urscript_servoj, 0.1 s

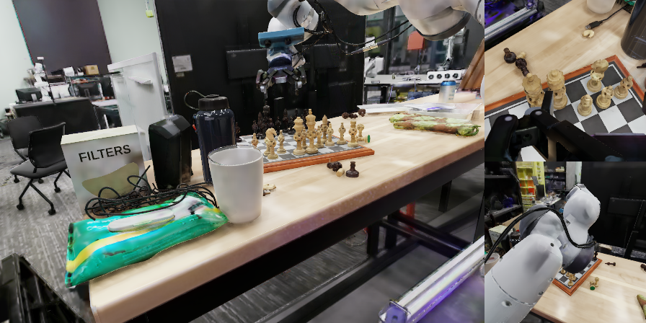R joints -34 49 47 -60 3 64 55, 575 52 184, -59 49 -64, 66 75 -4, 88. Camera -68 576 266, 82 -47 -32, -52 -85 -8
servoj([-0.5876, 0.8626, 0.8246, -1.0400, 0.0499, 1.1121, 0.9512])
rq_move(0)

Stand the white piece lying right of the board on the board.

servoj([-0.5666, 0.9042, 0.8190, -0.9831, 0.0466, 1.0895, 0.9780])
rq_move(1)
